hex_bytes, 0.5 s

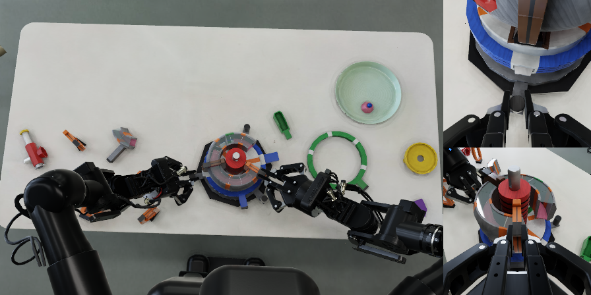R 106 1192 188, -73 50 47, 54 0 84, 13. L -79 1312 203, 61 75 26, 40 0 -92, 19. Camera 1358, 0 98 21, 100 0 0

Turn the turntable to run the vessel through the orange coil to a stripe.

8167E77FF8198007F4EFC8017FB7FD800800800CE0
